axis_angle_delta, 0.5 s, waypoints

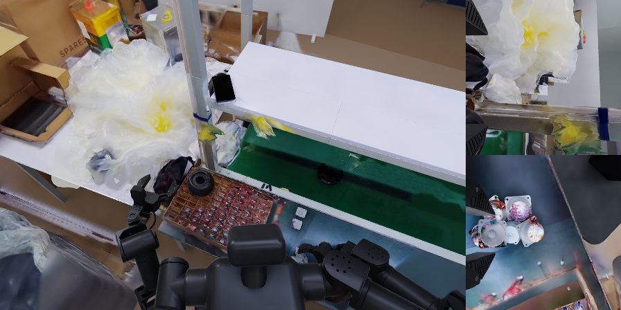R 156 -244 76, 22 32 -92, 75 55 37, 51. L 485 337 250, 93 -26 -26, -28 -96 -3, 108. Camera -156 47 1299, 57 -1 -82, -5 -100 -2

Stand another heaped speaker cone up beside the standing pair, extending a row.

right position: 0.6 1.1 -2.9; rotation: 0.07 -1.00 0.02 0.5
